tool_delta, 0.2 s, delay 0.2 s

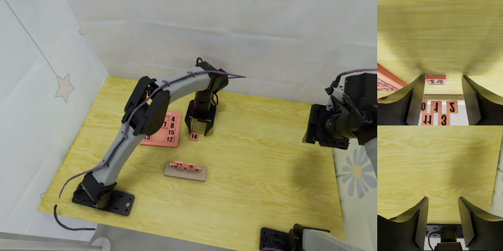R 355 570 276, 8 89 45, 98 2 -21, 45. L 36 768 412, -5 98 -20, 98 1 -21, 54. Camera 781, 0 87 49, 100 0 0

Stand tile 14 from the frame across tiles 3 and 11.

R500500500500500500501 L491491504500493501501
